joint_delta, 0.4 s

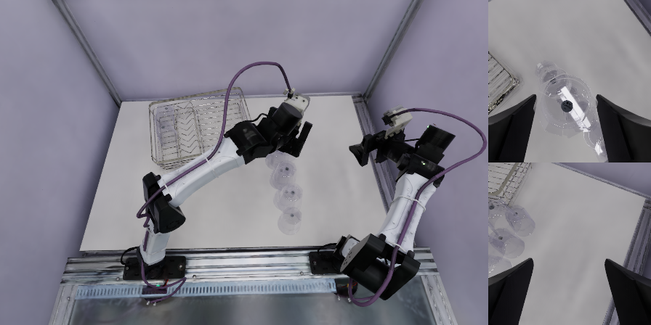R joints -37 63 62 -37 -56 -34, 298 -365 279, 85 40 -34, 43 -90 0, 90. L joints -59 117 125 -46 -20 -15, 316 -136 287, 67 -47 -57, -57 -82 1, 72. Camera -156 -6 947, 51 1 -86, -3 -100 -2

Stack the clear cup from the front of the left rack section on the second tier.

R500500500500500500501 L502487458534499500460
